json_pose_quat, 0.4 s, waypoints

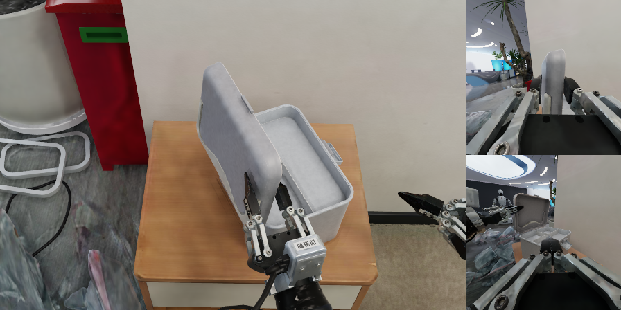R 704 -68 629, 51 86 3, 86 -51 7, 0. L 698 141 685, 92 27 29, 31 -95 -9, 32. Camera 301 195 1263, 60 -3 -80, -2 -100 2
{"right": {"position": [0.704, -0.068, 0.629], "rotation": [0.335, -0.591, -0.367, -0.635], "gripper": 0.000}, "left": {"position": [0.698, 0.141, 0.685], "rotation": [0.154, -0.593, -0.057, -0.788], "gripper": 0.032}}

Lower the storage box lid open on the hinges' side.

{"right": {"position": [0.703, -0.067, 0.629], "rotation": [0.336, -0.590, -0.367, -0.636]}, "left": {"position": [0.682, 0.173, 0.676], "rotation": [0.049, -0.606, -0.179, -0.773], "gripper": 0.031}}
